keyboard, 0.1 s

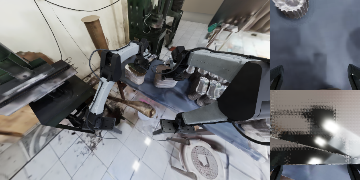R 250 439 384, 3 96 28, 100 0 -9, 98. L 72 471 576, 29 91 30, 74 -1 -67, 98. Camera 545, -2 83 55, 100 2 0

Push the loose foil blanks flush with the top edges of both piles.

R> r1 L> a3 r3 s7 l1
